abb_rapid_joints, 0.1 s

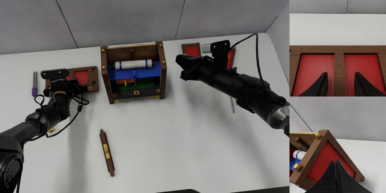R joints 10 106 -64 -75 -30 85, 477 -131 218, 70 60 -38, 43 -79 -44, 0. L joints -11 126 -67 -33 -18 23, 525 239 43, 76 2 -64, 3 -100 0, 31. Camera 156 6 760, 37 -4 -93, -9 -100 1
T_ROB_R: MoveAbsJ [9.7,105.6,-63.9,-74.6,-29.7,84.7], vmax, fine, tool0;
T_ROB_R: g_MoveTo 0.0;
T_ROB_L: MoveAbsJ [-11.2,125.7,-67.5,-33.3,-17.9,23.3], vmax, fine, tool0;
T_ROB_L: g_MoveTo 31.2;

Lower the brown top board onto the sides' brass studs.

T_ROB_R: g_MoveTo 0.2;
T_ROB_L: MoveAbsJ [-10.9,127.0,-68.1,-32.3,-18.7,22.3], vmax, fine, tool0;
T_ROB_L: g_MoveTo 31.8;
